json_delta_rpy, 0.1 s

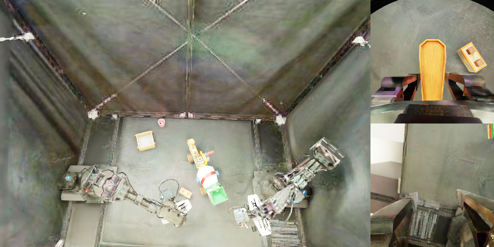R -171 -273 224, -19 21 -96, 96 22 -14, 51. L -117 55 67, 31 18 -94, 51 -86 0, 41. Camera -219 11 1244, 44 0 -90, 3 -100 2

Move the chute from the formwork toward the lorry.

{"right": {"grip": 1.00}, "left": {"position": {"x": -0.6, "y": 0.2, "z": -2.4}, "grip": 0.00}}
